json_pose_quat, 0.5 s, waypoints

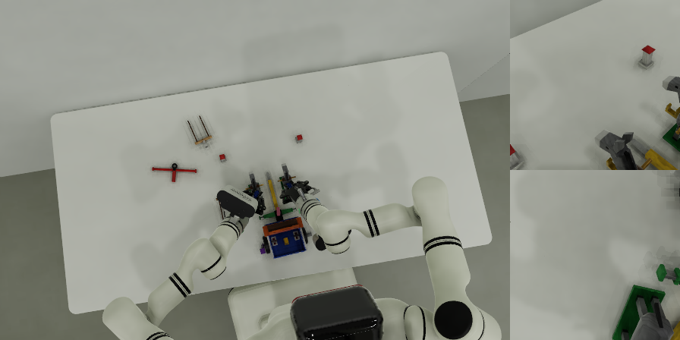R 364 -45 73, 48 13 -87, -27 96 -1, 14. L 365 52 73, 46 -45 -76, -70 -71 0, 14. Camera 222 81 1385, 16 -3 -99, -25 -97 -1
{"right": {"position": [0.364, -0.045, 0.073], "rotation": [0.256, -0.131, 0.957, 0.032], "gripper": 0.014}, "left": {"position": [0.365, 0.052, 0.073], "rotation": [0.129, 0.869, -0.355, 0.320], "gripper": 0.014}}

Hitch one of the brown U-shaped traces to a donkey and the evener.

{"right": {"position": [0.363, -0.044, 0.073], "rotation": [0.255, -0.131, 0.957, 0.031], "gripper": 0.026}, "left": {"position": [0.365, 0.051, 0.074], "rotation": [0.129, 0.870, -0.353, 0.320], "gripper": 0.026}}
